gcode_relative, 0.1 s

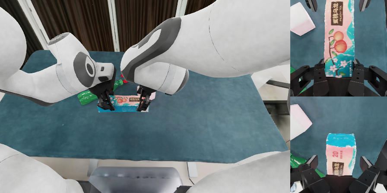R 355 -3 157, -1 35 -94, -100 -3 0, 84. L 349 109 143, 2 -34 -94, -100 -3 -1, 44. Camera -69 -33 729, 62 1 -79, 4 -100 2

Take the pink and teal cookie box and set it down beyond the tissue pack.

T1 G91 G1 X0.0 Y-7.7 Z10.5 A-0.2 B0.2 C0.0 S84.9
T2 G91 G1 X-0.2 Y14.6 Z0.0 A0.0 B0.0 C0.0 S3.4
